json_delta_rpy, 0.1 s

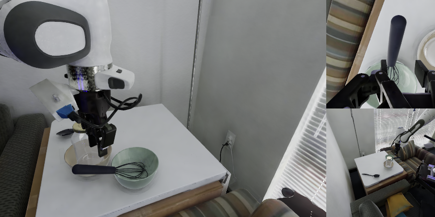R 553 -25 191, -3 2 -100, 22 98 2, 44. Camera 324 -347 498, 76 46 -46, 54 -84 5

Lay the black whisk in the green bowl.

{"done": true}
